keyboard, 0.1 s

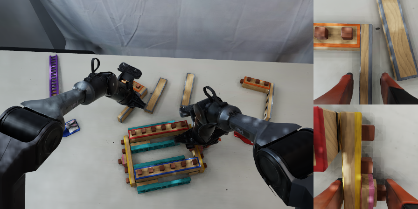R 134 734 333, 2 100 2, 98 -2 20, 42. L -83 710 496, 27 88 39, 83 -1 -56, 30. Camera 758, 0 83 55, 100 0 0

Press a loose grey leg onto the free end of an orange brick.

R> x42 L> x1
